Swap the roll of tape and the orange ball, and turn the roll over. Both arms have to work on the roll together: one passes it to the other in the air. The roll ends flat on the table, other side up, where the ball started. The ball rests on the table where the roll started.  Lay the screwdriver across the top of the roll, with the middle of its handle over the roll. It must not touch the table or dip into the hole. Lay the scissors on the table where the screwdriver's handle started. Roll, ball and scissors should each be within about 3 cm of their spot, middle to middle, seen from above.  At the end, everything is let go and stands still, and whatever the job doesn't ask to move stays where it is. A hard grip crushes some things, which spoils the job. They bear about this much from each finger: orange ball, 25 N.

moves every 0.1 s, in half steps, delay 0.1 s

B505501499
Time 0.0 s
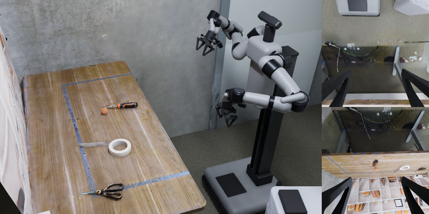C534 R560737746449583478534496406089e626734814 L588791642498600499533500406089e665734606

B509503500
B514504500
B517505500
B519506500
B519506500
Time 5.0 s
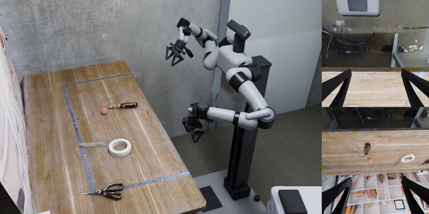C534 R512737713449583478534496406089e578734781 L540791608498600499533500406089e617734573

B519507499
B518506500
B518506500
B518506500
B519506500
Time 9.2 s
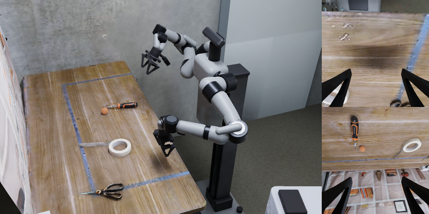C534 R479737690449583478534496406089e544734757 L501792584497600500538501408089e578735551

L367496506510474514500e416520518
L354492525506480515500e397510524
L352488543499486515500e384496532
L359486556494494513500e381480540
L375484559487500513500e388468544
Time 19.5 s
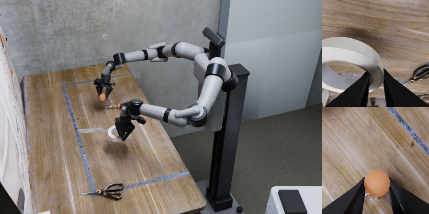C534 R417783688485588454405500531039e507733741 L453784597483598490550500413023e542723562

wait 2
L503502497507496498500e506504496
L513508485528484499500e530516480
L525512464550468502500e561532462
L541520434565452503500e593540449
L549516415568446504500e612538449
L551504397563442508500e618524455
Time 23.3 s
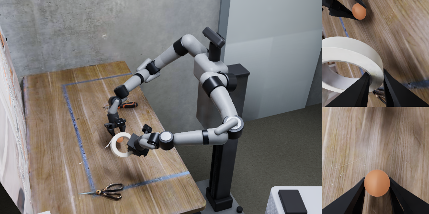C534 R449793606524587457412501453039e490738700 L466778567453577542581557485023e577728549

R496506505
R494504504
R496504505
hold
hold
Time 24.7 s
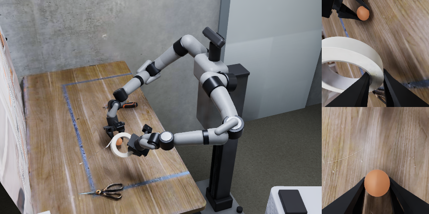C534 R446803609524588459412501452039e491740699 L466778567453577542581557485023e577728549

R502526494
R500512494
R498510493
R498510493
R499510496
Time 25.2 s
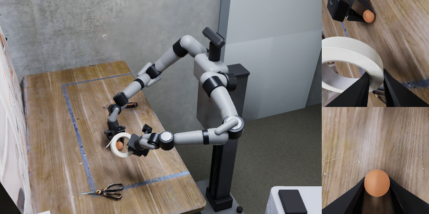C534 R447807608524588459412501452039e492742697 L466778567453577542581557485023e577728549

R499506496497502501520
R497504495497502501520
R499502497497502501514
hold
R499502497
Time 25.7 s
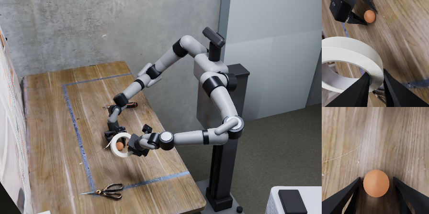C534 R447808608523588458412501452058e492743697 L466778567453577542581557485023e577728549

R501500496
hold
R501482498
R501464496
R501438498
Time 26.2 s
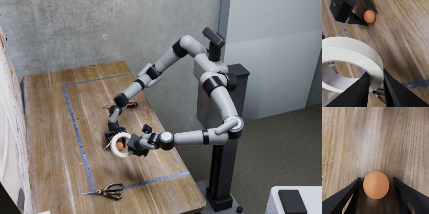C534 R447806607523587457412499452058e491742698 L466778567453577542581557485023e577728549

R496420505
R497408503503498499495
R499408504503498499495
R497426503500500500492
R497446503
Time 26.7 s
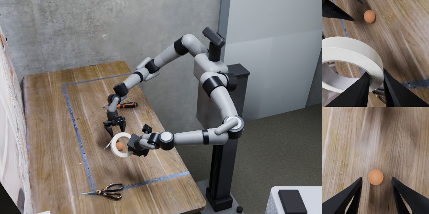C534 R447786606522588457412499452051e489735700 L466778567453577542581557485023e577728549

R500474506
R503490505
R503496503
R503496503
R501496503
R503496503
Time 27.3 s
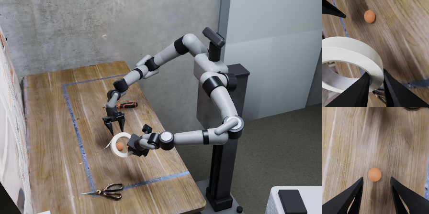C534 R447784607523588458412499452048e489733701 L466778567453577542581557485023e576728549

R501496503
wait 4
B505497494
B509495489
B513492485
B515489483
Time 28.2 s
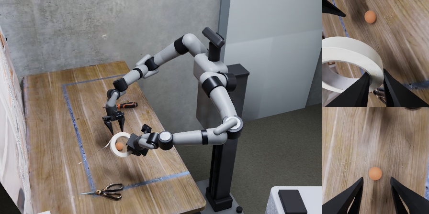C534 R445783609522588457412500453048e488733703 L463778569453577543580557484023e574728549

B516488483
B516487483
B516488483
B516488483
B516488483
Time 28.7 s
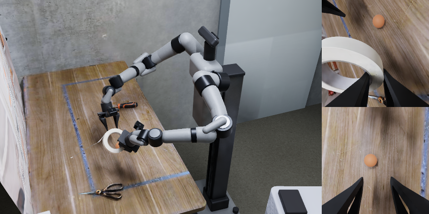C534 R437783617520588456410500457048e484733708 L453778576455577545580557480023e563728551

B516488484
B516488483
B516488483
B516488483
B515487483
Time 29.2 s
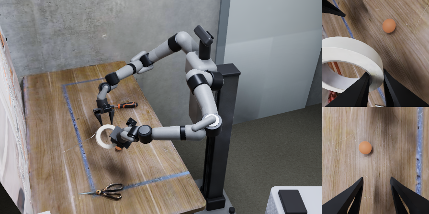C534 R430783625519588456408500461048e481733714 L444778583457577547579557477023e553728554

B515487483
B516487483
B516488484
B516488484
B516488484
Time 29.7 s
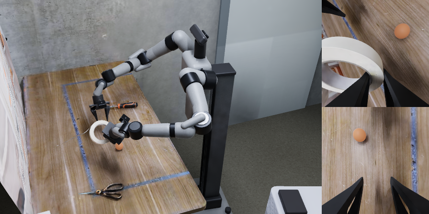C534 R423783634517588455406500465048e478733721 L435778591459577548578557473023e542728557

B516488483
B516488483
B516488483
B516488483
B516488483
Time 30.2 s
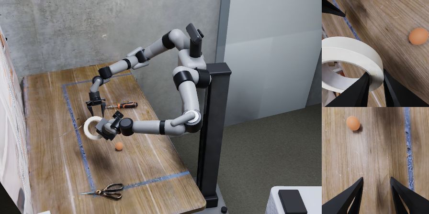C534 R416783642515588454405500469048e475733727 L427778600462577550576557470023e532728561

B516488483
B516488483
B516488484
B516488483
B516488484
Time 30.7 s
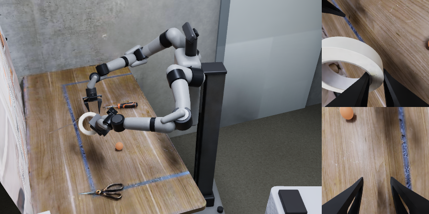C534 R410783652513588454404500474048e472733733 L419778608464577552575557467023e522728565

B516488483
B516488483
B516488483
B516488483
B516488483
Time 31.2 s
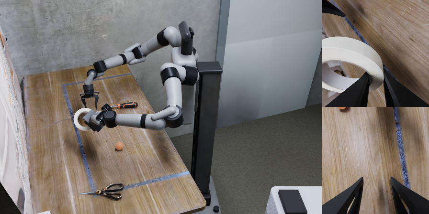C534 R404783661511588453402500478048e470733740 L411778617466577553573557463023e512728569

B516488483
B516488483
B516488483
B516488484
B516488484
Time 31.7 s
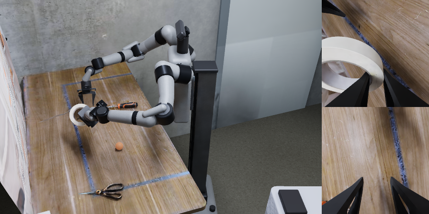C534 R398783671508588453402500482048e468733746 L403778627468577555572557460023e503728574

B516488483
B516488483
B516489483
B516489483
B516489484
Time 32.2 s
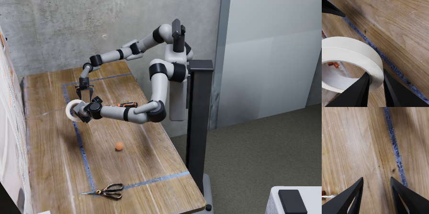C534 R393783680506588452401500486048e466733753 L396778636471577556570557457023e494728579

B516488483
B512491488
B508494493
B505497497
hold
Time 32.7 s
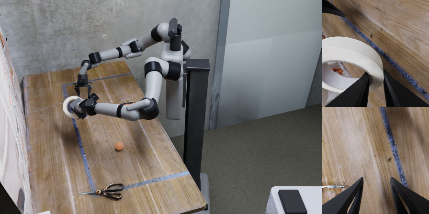C534 R390783688505588452401500490048e465733758 L392778644473577557568557455023e487728583

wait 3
R500500500498500500500e500502500
R498498498492496505500e507508508
R496494500483494509500e515518519
R498490500473492516500e526528530
R500486504466490523500e537534537
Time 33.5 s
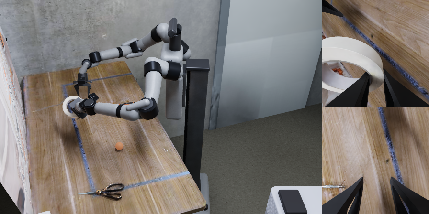C534 R389781688502583444401493486048e468735761 L391778644473577557568557455023e487728584

R503478510460490527500e543538543
R505466518456492529500e549540545
R512456523454494533500e555538544
R520448527454496535500e559534542
R526442532456496535500e559530540
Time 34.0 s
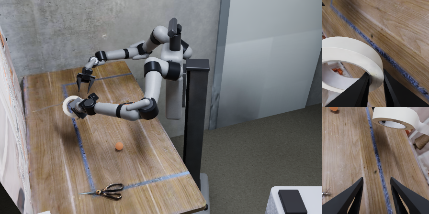C534 R390770691488554417409460487048e479743771 L391778644473577557568557455023e487728584

R533436536458498535500e559526536
R537436535460498533500e554520532
R542442533466498529500e550514526
R538452531472498524500e542510521
R532460524477498520500e531506516
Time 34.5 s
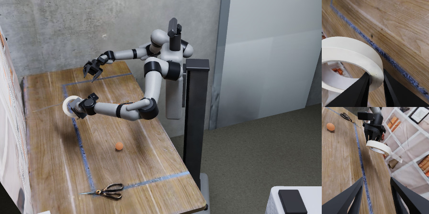C534 R399754699480522404425434501048e490748778 L391778644473577557568557455023e487728584

R519476513485500511500e519504509
R510488503492502505500e510502505
R504492500
R500494500
R498496502
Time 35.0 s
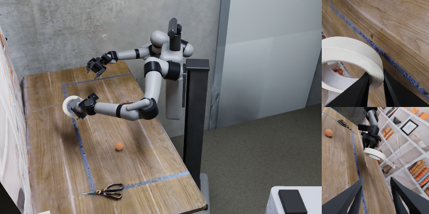C534 R402751701479516403428431504048e493748780 L391778644473577557568557455023e487728584

R498496502
R498496502
hold
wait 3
L510502525510506499500e498506502
L540504585534516498500e494516506
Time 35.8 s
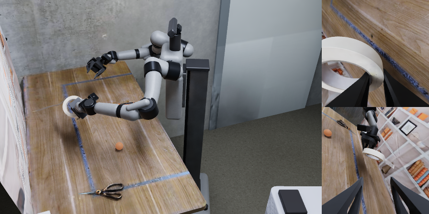C534 R401751701479515403428431505048e493749780 L392778644473577558568558455023e486729584

L579498655564524493500e493528513
L608474685585526488500e491536517
L611440675593522485500e491536519
L592424630583514486500e493530519
L554438576555506490500e495520512
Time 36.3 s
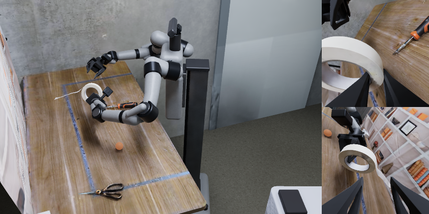C534 R401751701479515403428431505048e493749780 L416773682493525597571569488023e485735587

L518464529524502498500e498506504
L503482508506500502500
L500488504
L500492504
L500494502
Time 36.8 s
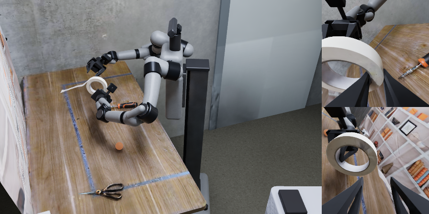C534 R401751701479515403428431505048e493749780 L419769686493515599572569494023e485737588

L500496500
L500496500
L500496502
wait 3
R503502486 L501498518500500500490
R504504474 L503498536
R505504460 L501498546
R505508452 L503500544
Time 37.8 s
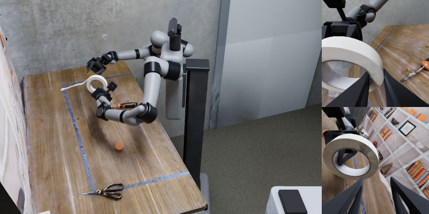C534 R402751698478514403428431506048e493749779 L419767691493515599572570495022e484738589

R503502462 L500500526
R502500474 L499500510
R499500484
R501500484
R501500486
